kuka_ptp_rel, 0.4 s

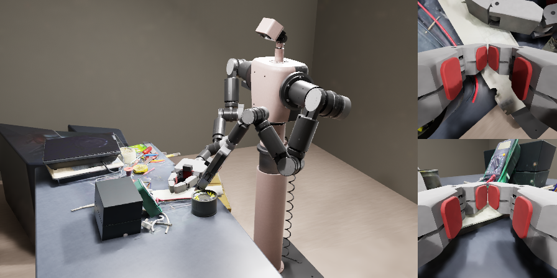R joints -79 114 -150 35 29 30 153, 553 143 38, 66 75 -6, 75 -67 -4, 11. L joints -109 -89 140 -127 -10 108 -18, 454 181 31, 38 -34 -86, -67 -74 0, 13. Camera 956 1674 845, -32 -88 -34, -94 35 0

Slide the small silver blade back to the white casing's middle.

R: PTP_REL {A1 -0.39, A2 -0.78, A3 -0.23, A4 1.45, A5 -0.28, A6 -0.82, A7 -0.24}
R: GRIP(11.2)
L: GRIP(13.0)
